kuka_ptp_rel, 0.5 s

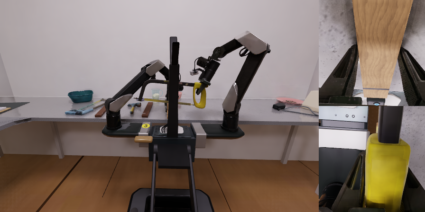R joints 47 71 -48 44 14 -42, 96 -165 194, -2 44 -90, 100 3 -1, 25. L joints -53 141 -108 57 2 -53, 243 -3 20, -10 1 -100, -1 -100 -1, 45. Camera -787 40 389, 95 3 -31, 4 -100 0

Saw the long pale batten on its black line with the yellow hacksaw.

R: PTP_REL {A1 0.00, A2 0.00, A3 -0.01, A4 0.00, A5 0.06, A6 -0.01}
R: GRIP(14.3)
L: PTP_REL {A1 0.22, A2 2.43, A3 -3.34, A4 0.64, A5 -0.07, A6 -0.02}
L: GRIP(0.0)
